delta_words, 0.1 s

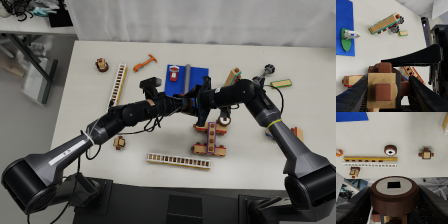R 77 696 327, -65 74 18, -18 8 -98, 51. L 55 678 329, 72 53 45, 66 -73 -20, 43. Camera 950, 2 92 39, 100 -2 0

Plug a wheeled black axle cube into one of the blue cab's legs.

R right 0 tipaway 0 close 40 L near 1 tipnear 1 close 43
